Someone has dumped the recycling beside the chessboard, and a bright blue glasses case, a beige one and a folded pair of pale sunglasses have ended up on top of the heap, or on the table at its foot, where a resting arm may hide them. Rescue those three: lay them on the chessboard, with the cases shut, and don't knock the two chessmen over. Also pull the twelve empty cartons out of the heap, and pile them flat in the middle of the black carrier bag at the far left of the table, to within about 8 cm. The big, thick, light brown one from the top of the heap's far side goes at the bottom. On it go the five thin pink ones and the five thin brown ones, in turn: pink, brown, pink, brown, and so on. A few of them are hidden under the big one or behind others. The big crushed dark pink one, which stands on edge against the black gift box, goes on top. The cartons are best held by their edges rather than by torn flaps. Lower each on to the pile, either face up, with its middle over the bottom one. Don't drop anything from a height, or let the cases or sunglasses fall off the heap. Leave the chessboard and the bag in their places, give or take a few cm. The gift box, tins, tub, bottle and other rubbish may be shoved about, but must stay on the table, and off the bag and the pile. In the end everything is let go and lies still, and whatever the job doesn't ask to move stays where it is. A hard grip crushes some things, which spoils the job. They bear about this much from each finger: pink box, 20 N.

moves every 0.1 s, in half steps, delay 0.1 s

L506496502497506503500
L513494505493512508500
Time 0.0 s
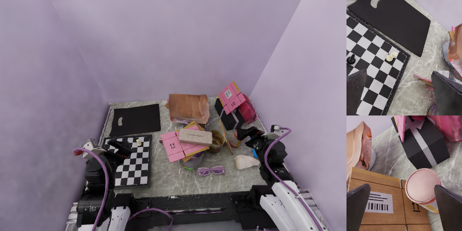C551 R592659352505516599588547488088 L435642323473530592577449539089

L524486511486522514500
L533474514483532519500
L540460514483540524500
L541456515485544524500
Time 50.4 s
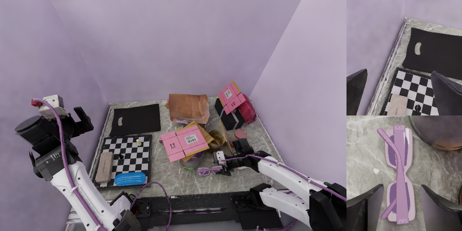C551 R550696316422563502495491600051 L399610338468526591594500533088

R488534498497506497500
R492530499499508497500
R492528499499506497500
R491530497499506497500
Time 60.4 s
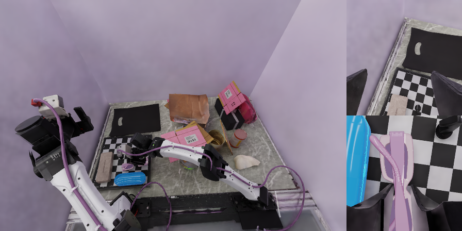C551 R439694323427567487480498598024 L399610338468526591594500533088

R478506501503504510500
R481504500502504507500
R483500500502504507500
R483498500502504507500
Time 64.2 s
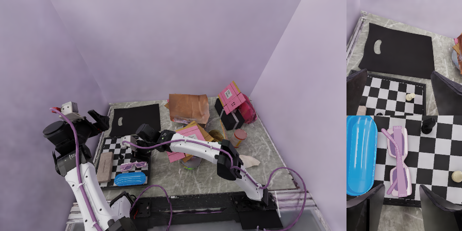C551 R451673324424564492486495599048 L414624350495521598594468512088

R558448497495504502500 L546516527510522478500
R565452497494504500500 L546520531509522475500
R580458495492506497500 L555532536506526470500
R563470495492504497500 L542532530502522475500
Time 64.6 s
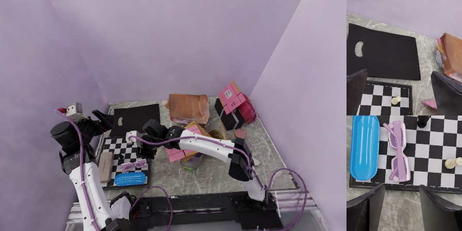C551 R458663325422562495489493599048 L420626353505517598591459502088

R567466496492506499500 L541530529502522475500
R570466495490508499500 L543526528505522474500
R583468493489510496500 L554534534504526472500
R566476494489510496500 L544530526502522475500
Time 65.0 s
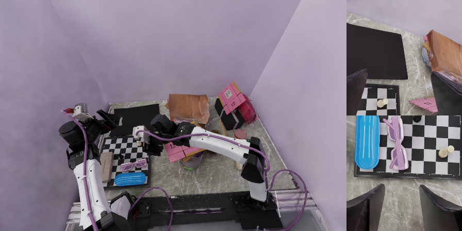C551 R467656326421561498492493599048 L426631358515515598586449494088

R567470496490510499500 L544528526500522475500
R570474493490512499500 L544526526500524475500
R585478494487514495500 L553532529501528473500
R569486497489512494500 L545532522500522477500
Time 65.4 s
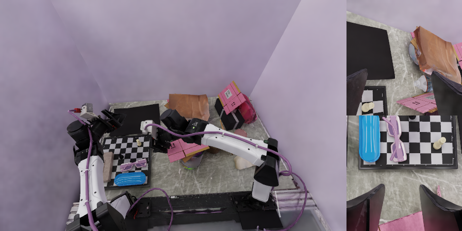C551 R476647326419559502497493600048 L431634362526512596579440487088

R568478499491514497500 L546532520498522476500
R573484498489516496500 L548526521498524476500
R585488498487520493500 L554530528499528474500
R572494500489516494500 L542532519495522477500
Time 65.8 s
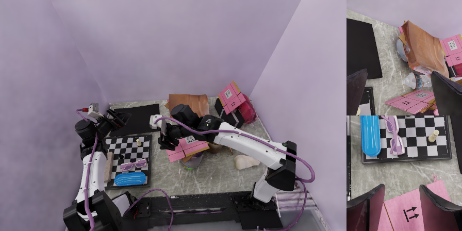C551 R484639326418557506503494600048 L437638366536510593570432480088

R572488500491518497500 L543534517495522477500
R574492501489518496500 L545528518495524477500
R586496503487522493500 L555532524496528475500
R569502503487518493500 L545532516492524480500
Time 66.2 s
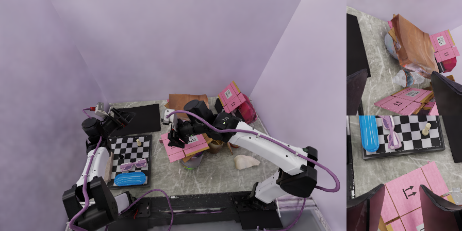C551 R494632327417554512511494599048 L442643371545508589561424476088

R572500500489520496500 L544530513492524480500
R575504499489522496500 L546526514493526478500
R587504501487524495500 L551532522492528476500
R569506503489520496500 L543528515492524480500
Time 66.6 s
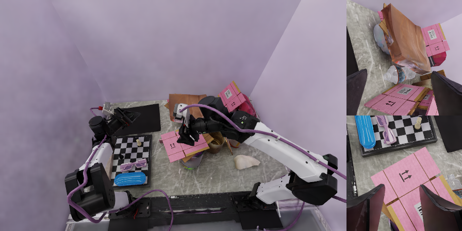C551 R505626328417552520520495598048 L448649374554508584550417475088

R569504503491522497500 L543518517494524481500
R573512503489522496500 L542506519498524482500
R585516507487528495500 L550512526497528480500
R569518508487524495500 L541510521497524484500
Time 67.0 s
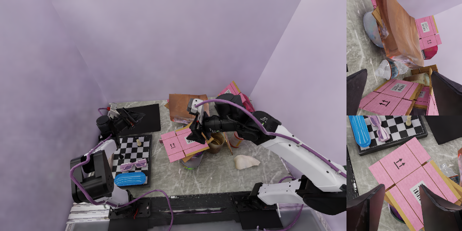C551 R515621329418550528530495595048 L454655377562507578540412476088

R568514505488524498500 L540508518495524483500
R573518505488524498500 L539504520495526483500
R586522509486528497500 L546508527494530481500
R568524507489524496500 L540510518495524485500
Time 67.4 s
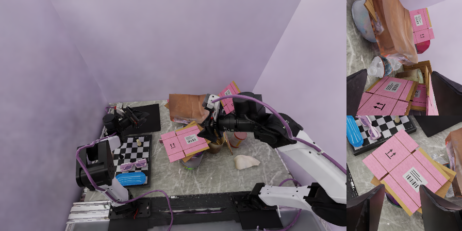C551 R527617330420547538541496591048 L459658382570504571530408476088

R567522503488524498500 L541516517490526486500
R569528503488524498500 L541514517490526486500
R585532511485530499500 L546516525489530483500
R567532509488524498500 L539516516490524486500
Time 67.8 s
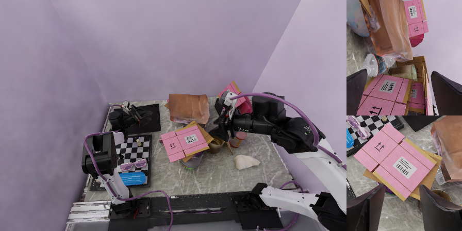C551 R539614331425544549553496585048 L465661386577503563521405478088

R564530506489524500500 L540522514486526486500
R564534504489524502500 L541518517486526486500
R578538508487528502500 L546520527486530486500
R588534510488532504500 L553532525482532485500
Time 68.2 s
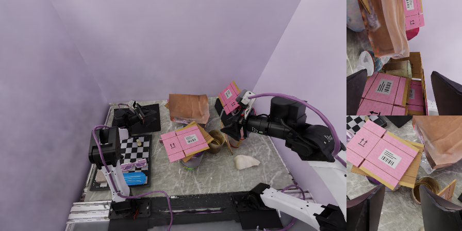C551 R552613332433541561566495575048 L470665389584501555513402483088

R583534504490528505500 L554538521477534486500
R575538503490524505500 L550534520477532486500
R575544505490524505500 L545528518477530488500
R576542508490524505500 L541526515479530488500
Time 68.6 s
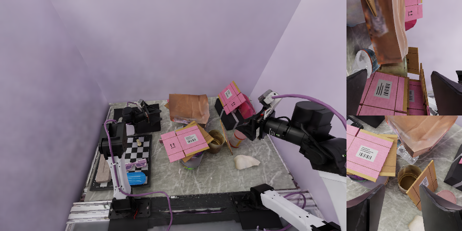C551 R567612332445537575580496560048 L478671394590500543504400492088

R569542508492520506500 L536524513480526491500
R567544509492518506500 L524518504485520495500
R557544507492514506500 L514512496489514496500
R549540507494512506500 L506504494492508497500
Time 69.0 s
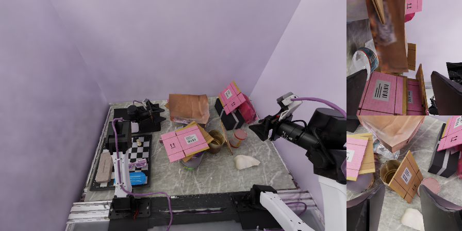C551 R581614333460535585590497544048 L482674396594499534500400497088

R538536507494508506500 L503502497494506498500
R517534506494500506500 L503504497496506499500
R514532507494498506500 L503506497
R513532507494498506500 L503506499
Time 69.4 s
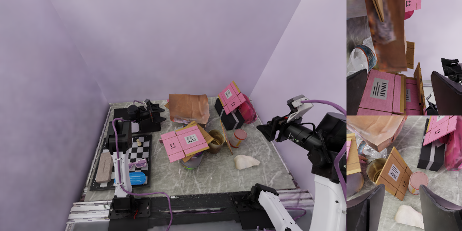C551 R587615333466533588593497537048 L482674396594499533499400499088

R516532508494500506500 L503506499
R518532509494502506500 L503504499
R514530509494500506500
R514530509494500506500
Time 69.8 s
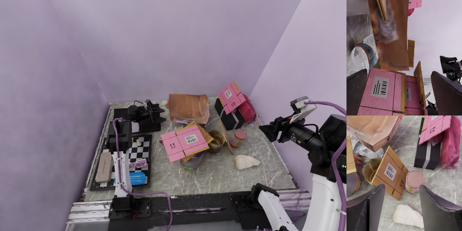C551 R590616333469533590594497533048 L482675396595499532499400500088

R514528509494500506500
R513528511494500506500
R507528509494498506500
R501528509494496506500
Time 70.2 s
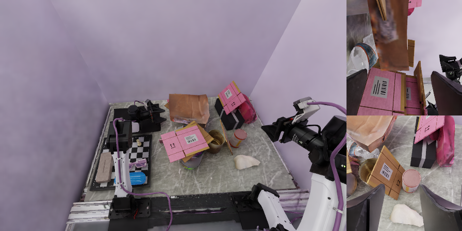C551 R593616333472532591595496530048 L482675396595499531499400500088

R499528510494494506500
R499526510494494506500
R499524510494494506500
R499524510494494506500
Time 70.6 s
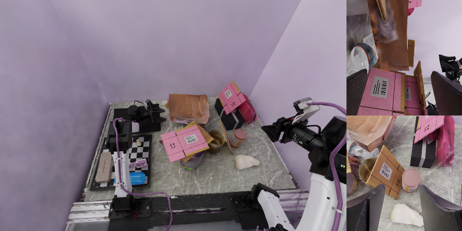C551 R593617333472532590595497531048 L482675396595499531499400500088

R501522509494496504500
R501514509
R502506507
hold
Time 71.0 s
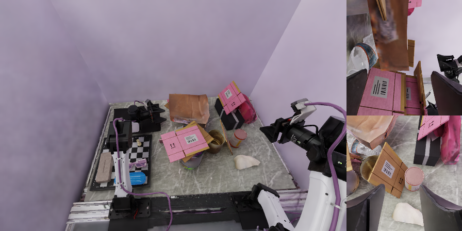C551 R593620334469535589595500533048 L482675396595499531499400500088

hold
hold
hold
hold
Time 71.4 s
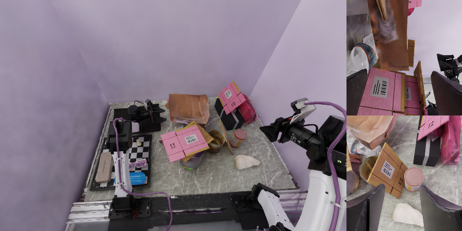C551 R593620334469534589595500533048 L483675396595499531499400500088

L516500502
L534500501
L534498501
L537500503
L531500507
L524500511
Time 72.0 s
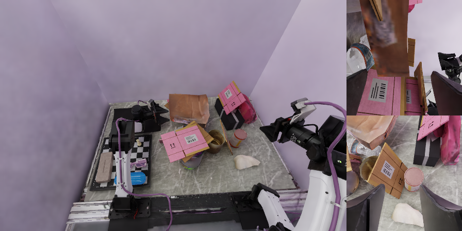C551 R593620334469534589595500533048 L489674395596499529499400500088

L515500512500494500500
L514502509
L514504507
L516504508
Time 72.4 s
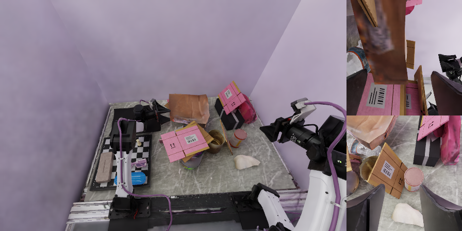C551 R593620334469534589595500533048 L491674395596499529499400499088

L519504507
L519504507
L514504507
L506504506
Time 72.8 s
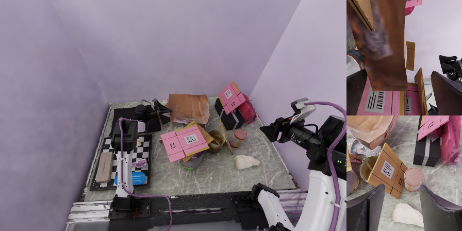C551 R593620334469534589595500533048 L494674395596499529499400499088

L502506507
L497506508
L497506508
L498506506
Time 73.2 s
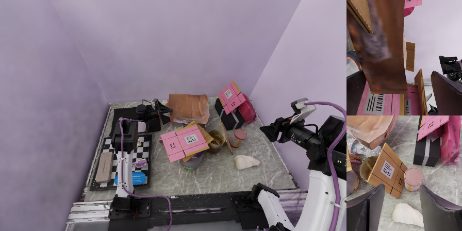C551 R593620334469534589595500533048 L495674395595499530499400499088

L498506506
L499506504
L499504502
hold
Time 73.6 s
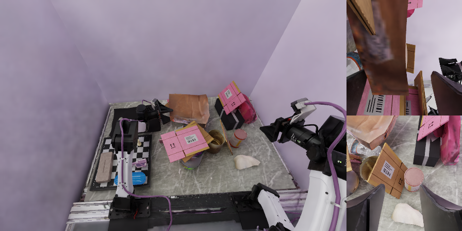C551 R593620334469534589595500533048 L495674396595499531499400500088

hold
L498500499500500500460
L500500500500500500460
L500500500500500500460
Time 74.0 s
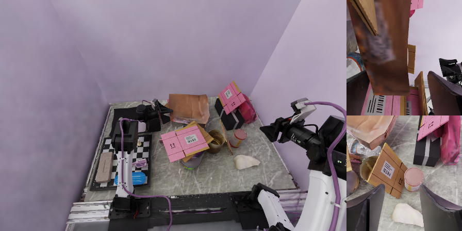C551 R593620334469534589595500533048 L495674396595499531499400500050

L501500498500500500460
L500500500500500500460
L500500500500500500469
L500500500500500500470
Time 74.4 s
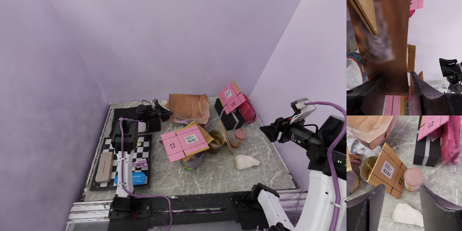C551 R593620334469534589595500533048 L495674396595499531499400500031

L500500500500500500470
L500500500500500500470
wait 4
L500488500
L500478500
L500464500
L500450500
L500426500
L501402498
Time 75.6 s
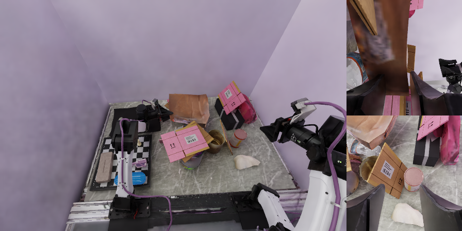C551 R593620334470534589595500532048 L495674396595500531500400501031

L499380497
L499362496509500499490
L499352496513500498490
L500348494515502499490
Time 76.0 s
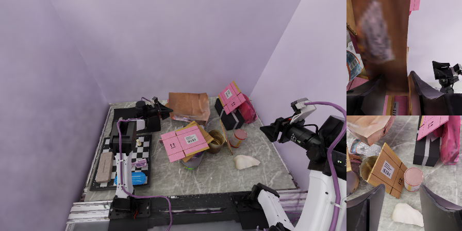C551 R593620334470534589595500532048 L495665397595502532500400507031

L501376492515502499490
L500406489513502498490
L500434487511502498490
L500446489511502500490
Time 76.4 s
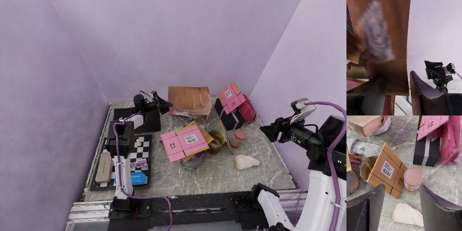C551 R593619334470534589595500532048 L495656398595502532500400505031

L500446489511502498490
L500444487513502498490
L500444489515502499490
L500448489513500498490
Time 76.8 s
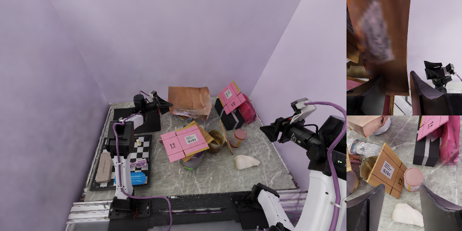C551 R593619334470534589595500532048 L495654397595501532500400505031

L500464494511500500490
L501488498
L501508503
L501516504
